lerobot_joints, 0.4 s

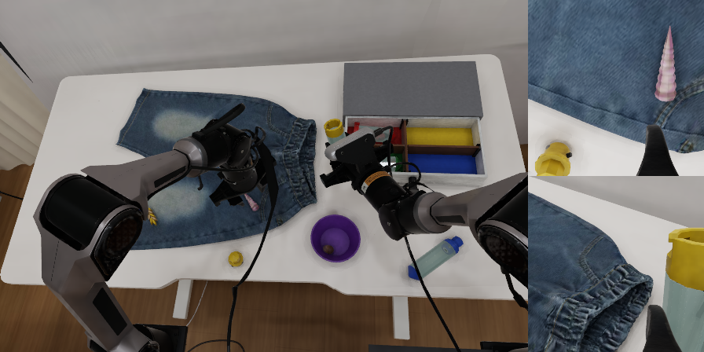R joints 40 117 -45 17 -47 -11, 394 -31 149, 82 42 -39, 48 -88 5, 35. L joints -28 110 -64 3 46 -68, 308 156 99, 0 0 -100, 62 -78 0, 43. Camera 1 1 856, 41 15 -90, 5 -99 -14
{"right_j1.pos": 39.9, "right_j2.pos": 116.9, "right_j3.pos": -44.6, "right_j4.pos": 16.7, "right_j5.pos": -47.3, "right_j6.pos": -10.9, "right_grip.pos": 35, "left_j1.pos": -27.7, "left_j2.pos": 110.2, "left_j3.pos": -63.7, "left_j4.pos": 3.3, "left_j5.pos": 46.1, "left_j6.pos": -68.1, "left_grip.pos": 43}

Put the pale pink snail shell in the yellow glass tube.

{"right_j1.pos": 41.9, "right_j2.pos": 119.7, "right_j3.pos": -45.1, "right_j4.pos": 8.1, "right_j5.pos": -58.9, "right_j6.pos": 7.4, "right_grip.pos": 0, "left_j1.pos": -27.7, "left_j2.pos": 110.2, "left_j3.pos": -63.7, "left_j4.pos": 3.3, "left_j5.pos": 46.1, "left_j6.pos": -68.1, "left_grip.pos": 44}
